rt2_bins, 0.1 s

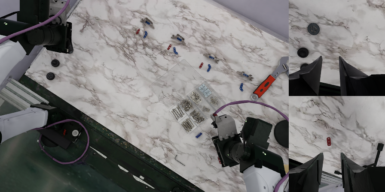R 225 -300 60, 7 1 -100, 76 -65 4, 30. L 262 394 122, 44 14 -89, 32 -95 0, 29. Camera 149 -12 770, 15 10 -98, 52 -85 -1

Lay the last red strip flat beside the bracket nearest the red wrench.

0 128 128 128 128 128 128 167 128 128 128 128 128 128 168
